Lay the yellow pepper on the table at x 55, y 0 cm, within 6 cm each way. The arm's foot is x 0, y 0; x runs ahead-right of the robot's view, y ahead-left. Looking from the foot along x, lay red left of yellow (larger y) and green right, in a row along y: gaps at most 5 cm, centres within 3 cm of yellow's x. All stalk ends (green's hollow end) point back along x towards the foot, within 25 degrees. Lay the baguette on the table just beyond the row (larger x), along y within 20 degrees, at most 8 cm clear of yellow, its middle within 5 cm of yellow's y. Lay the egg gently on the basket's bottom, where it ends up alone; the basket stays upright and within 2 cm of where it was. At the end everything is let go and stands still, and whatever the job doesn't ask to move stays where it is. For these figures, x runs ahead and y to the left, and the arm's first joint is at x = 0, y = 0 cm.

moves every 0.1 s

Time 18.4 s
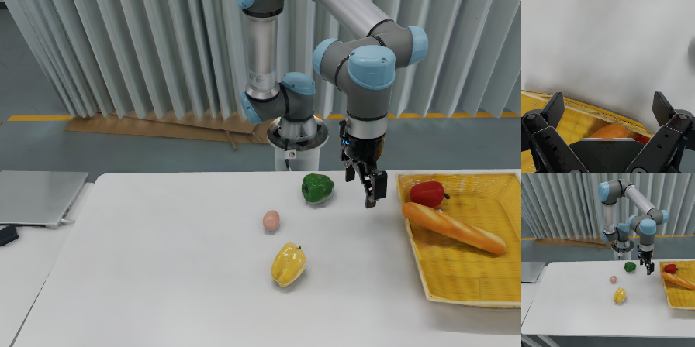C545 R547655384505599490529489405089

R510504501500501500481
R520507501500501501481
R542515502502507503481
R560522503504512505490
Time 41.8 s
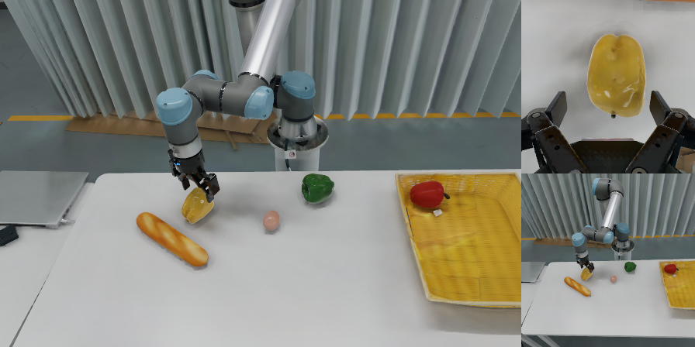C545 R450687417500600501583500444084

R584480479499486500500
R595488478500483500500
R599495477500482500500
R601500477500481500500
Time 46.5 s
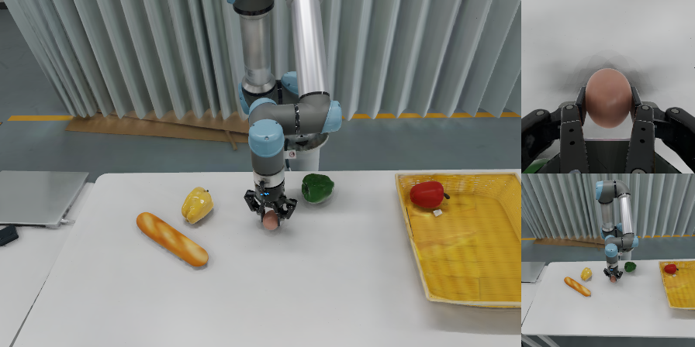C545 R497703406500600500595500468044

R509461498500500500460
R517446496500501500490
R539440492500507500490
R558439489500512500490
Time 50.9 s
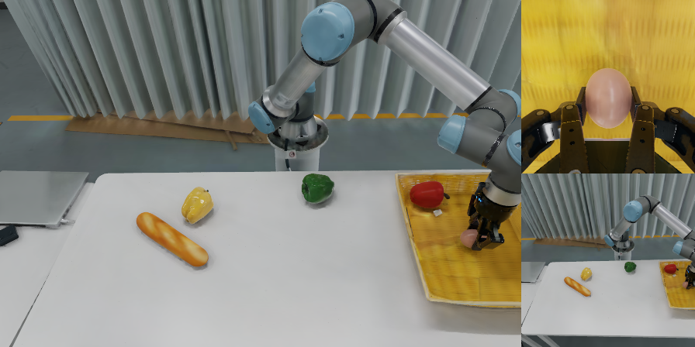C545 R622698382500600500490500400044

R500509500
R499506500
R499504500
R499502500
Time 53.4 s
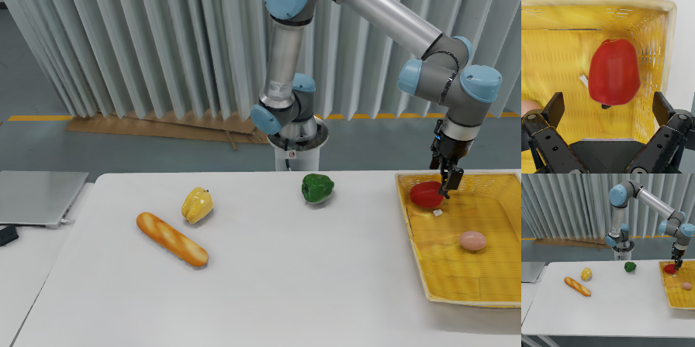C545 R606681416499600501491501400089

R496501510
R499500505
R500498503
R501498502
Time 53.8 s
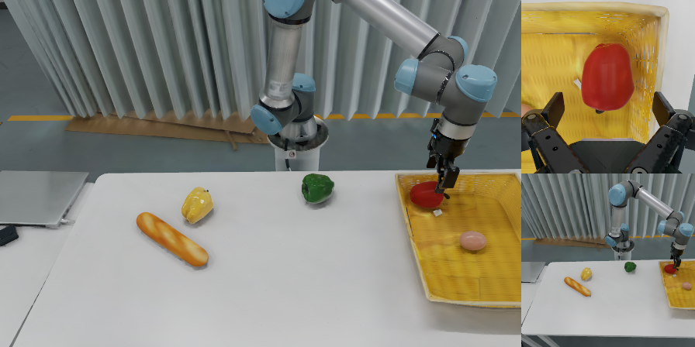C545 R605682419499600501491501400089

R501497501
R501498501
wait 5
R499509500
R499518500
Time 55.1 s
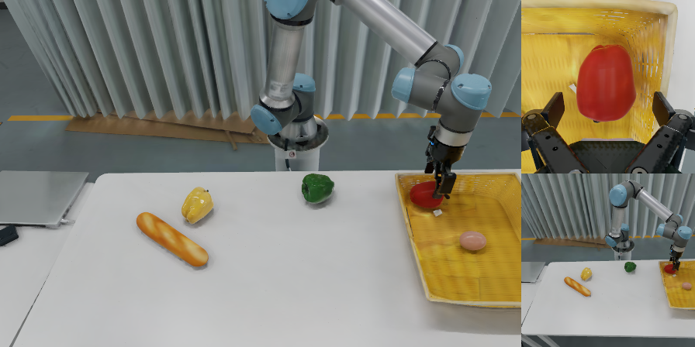C545 R606688419500600500491500400089

R499530500
R499526500
R499521500
R499518500
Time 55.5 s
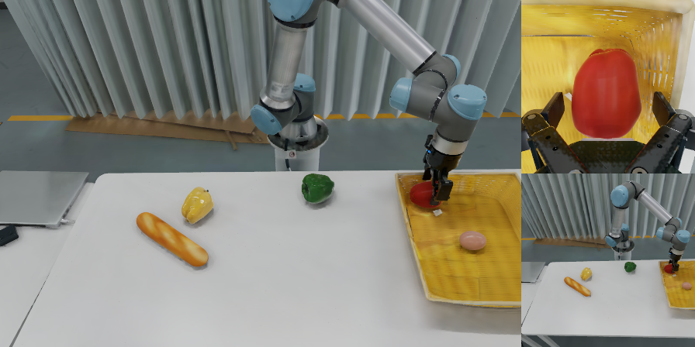C545 R606695419500600500491500400089

R499513500
R499509500
R499506500
R499504500
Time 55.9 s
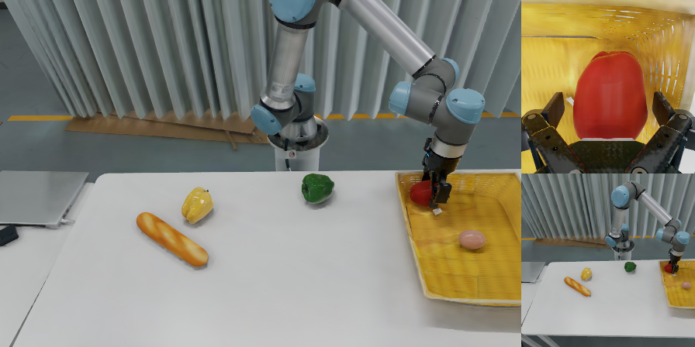C545 R606697419500600500491500400089

R499503500
R499502500
hold
hold
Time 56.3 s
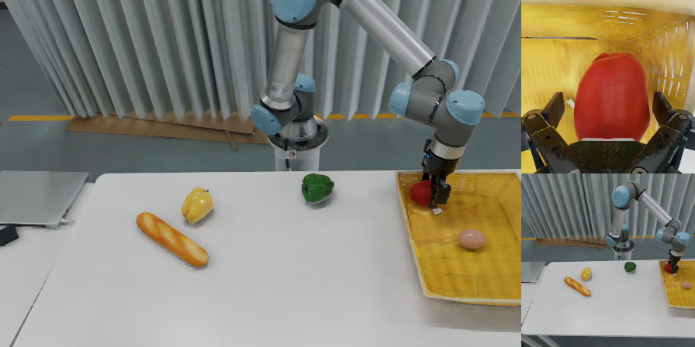C545 R606698419500600500491500400089

hold
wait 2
R500499500500500500460
R500499500500500500460
R501499500500500500460
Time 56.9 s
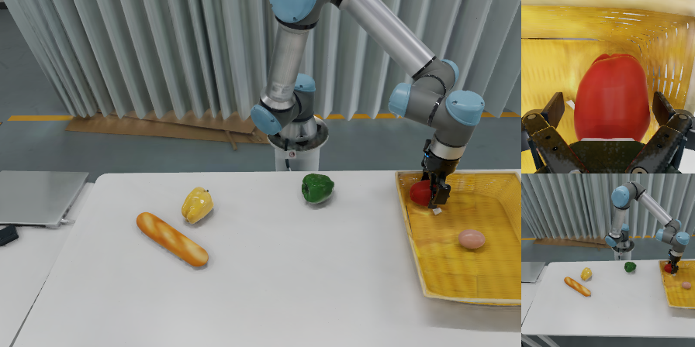C545 R605698419500600501491501400083

R501498500
R501498499499500500460
R501499500499500500460
R500489500499500500460
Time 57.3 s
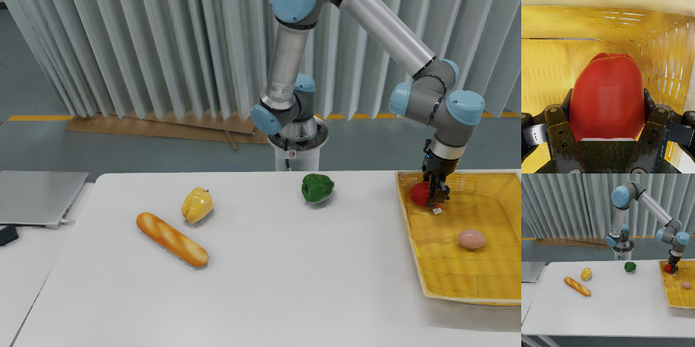C545 R605698419500600501491500400065

R500479500500500500460
R493461499
R486445498500499500490
R464440496500495500490
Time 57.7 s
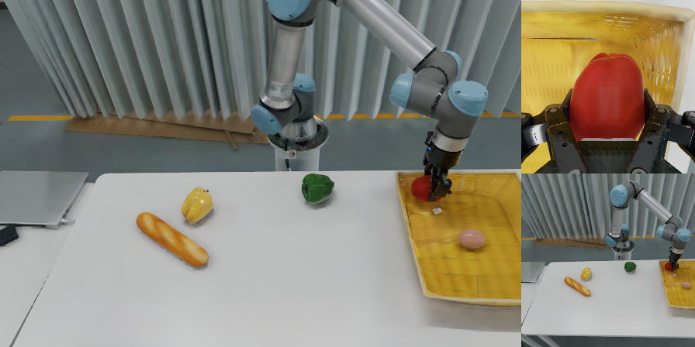C545 R604690419499600500491500400065

R444439494500492500490
R423450492500487500490
R408461490500482500490
R398475489500478500490
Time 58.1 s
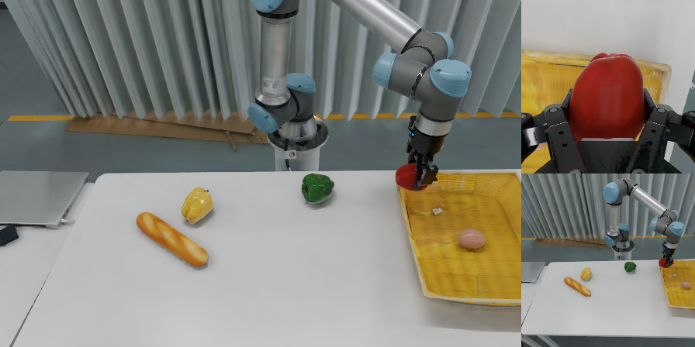C545 R588677417499600500501500400065

R392487490500474500490
R389495490500472500490
R388500490500471500490
R388502490500471500490
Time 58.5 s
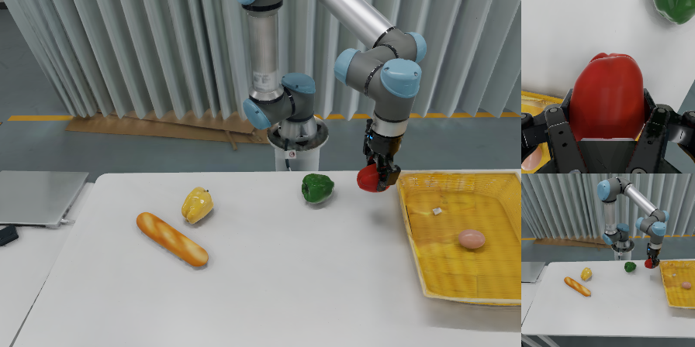C545 R565675414499600500520500402065

R388503489500471500490
R388504489500471500490
R388504490500471500490
R388504490501471500490
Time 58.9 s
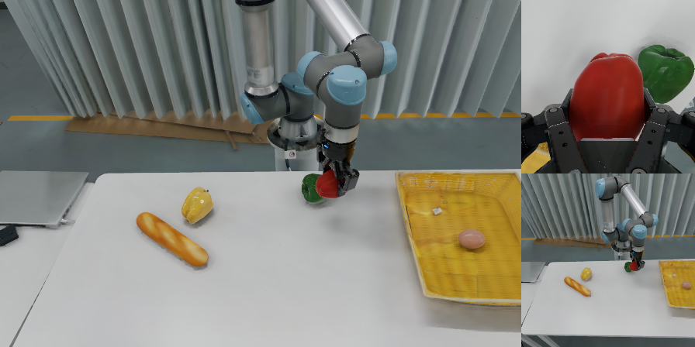C545 R535676411499600500546500411065

R388504490501471500490
R388505490501471500490
R388506489500471500490
R388509489500471500490
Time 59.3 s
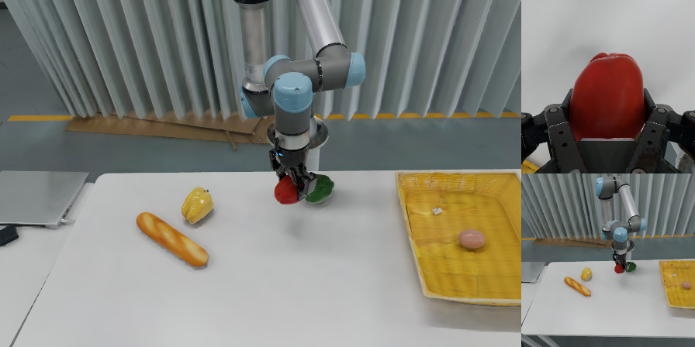C545 R508677408499600500566501425065

R388511489500472500490
R391519489500476500490
R394527489500479500490
R411535491500485499490
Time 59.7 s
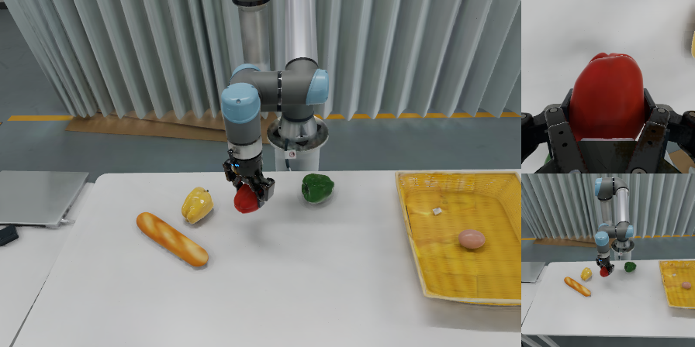C545 R482680405499600500581501441065

R426542493500490499490
R449542496500494499490
R466541497500497500490
R481535499
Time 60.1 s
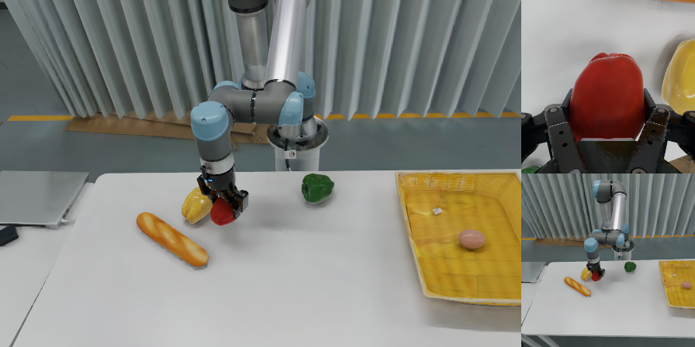C545 R468690403500600500584500446065

R490530500
R495521501
R497514501
R498508501
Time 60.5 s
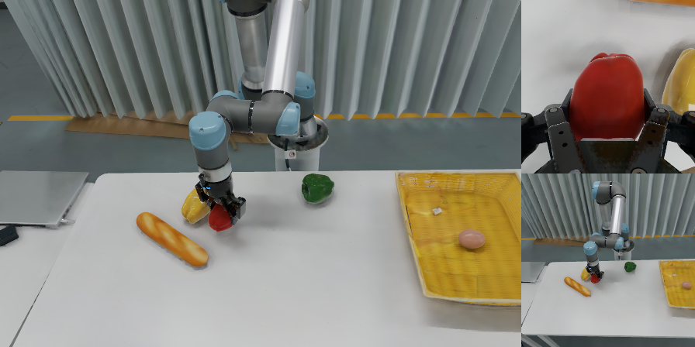C545 R466695403499600500584500447065

R499505501
R499504500
R499503500
hold
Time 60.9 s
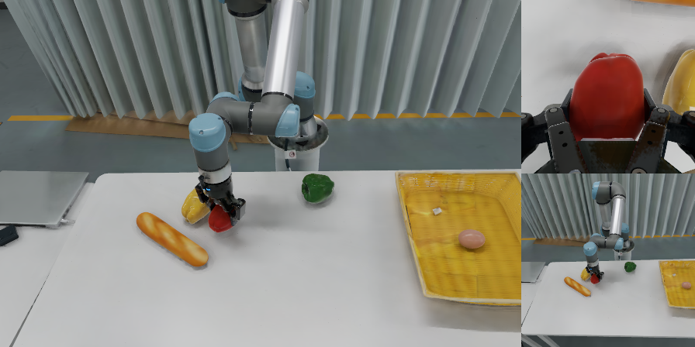C545 R466696403499600500584500447065

hold
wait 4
R501504500
R501509500
R501512500
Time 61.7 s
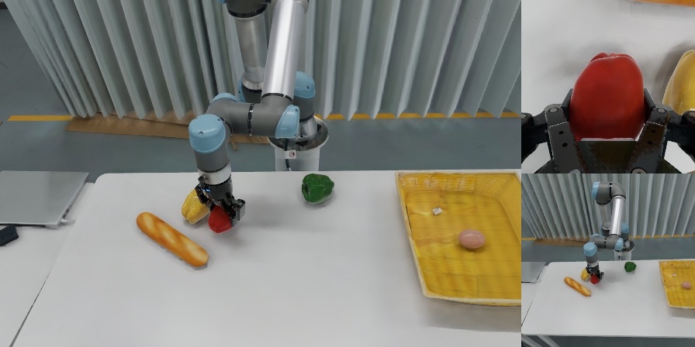C545 R465697403499600500584501446065

R501514500
R500513500
R500511500
R500508500
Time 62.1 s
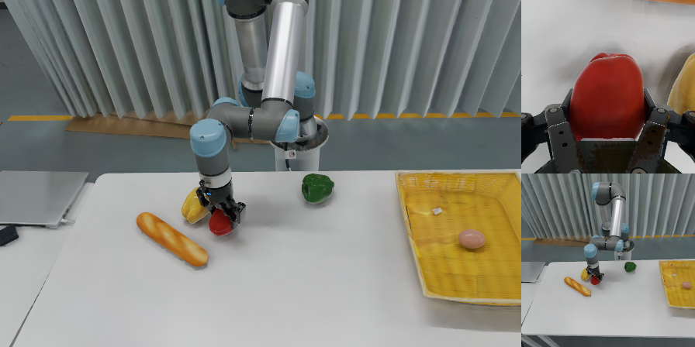C545 R465700403499600500584501446065

R501505500
R501503501
R501502501
hold
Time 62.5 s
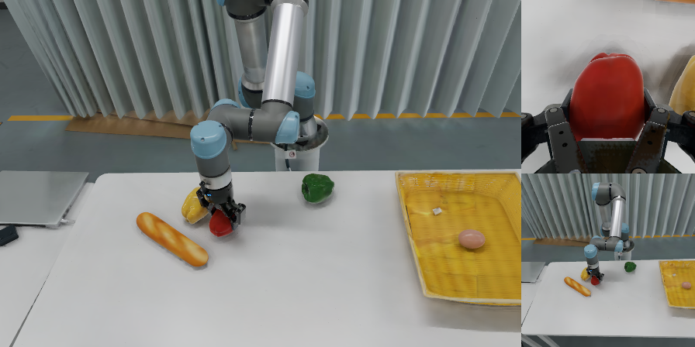C545 R466701404499600500584501446065

hold
hold
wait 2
R500499499500500500515
R500499499500500500515
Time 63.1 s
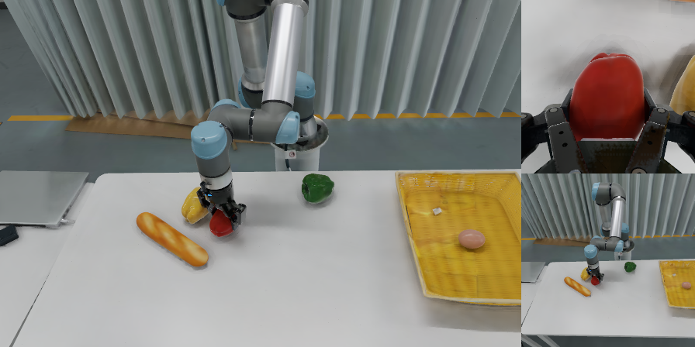C545 R466701404499600500584501446065

R500499499500500500515
R499499500500500500515
R499488500500500500515
R500478500
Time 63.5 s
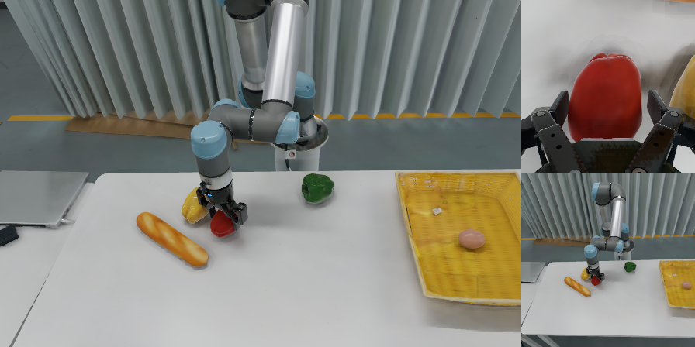C545 R466701404499600500584501446080

R508463503
R516451507500502500500
R539449516500509500500
R559451525500516500500
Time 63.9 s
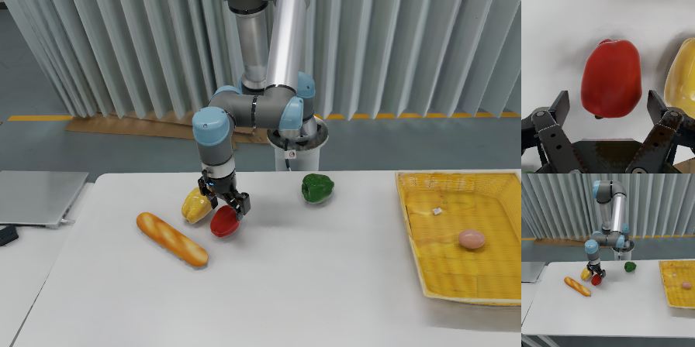C545 R470691405499600500583501444080

R578461533500524500500
R590471539500530500500
R597481542500534500500
R601488544499536500500
